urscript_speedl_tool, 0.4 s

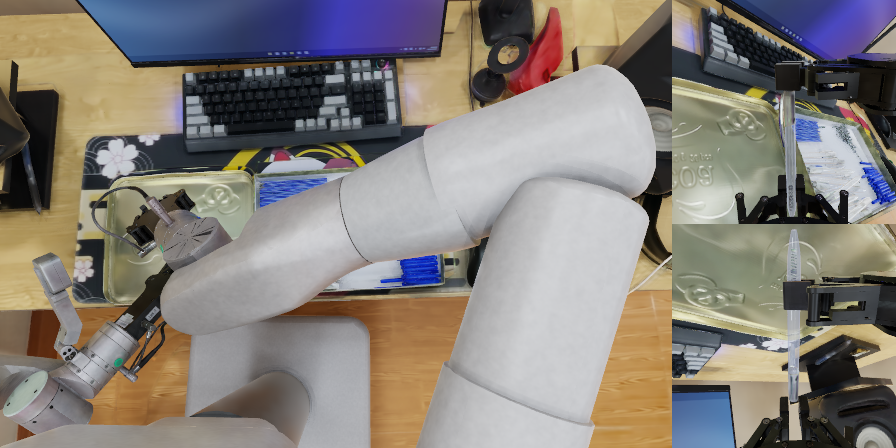R -263 619 171, -55 72 42, -71 -15 -69, 9. L -225 691 108, 53 33 78, 73 -65 -22, 8. Camera 768, -1 97 23, 100 1 0

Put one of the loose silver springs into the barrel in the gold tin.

speedl(in_tool([-0.040, 0.002, -0.008, 0.00, 0.00, 0.00]), a=5) # right
rq_move(225) # right
speedl(in_tool([0.000, 0.000, 0.000, 0.00, 0.00, 0.00]), a=5) # left
rq_move(255) # left
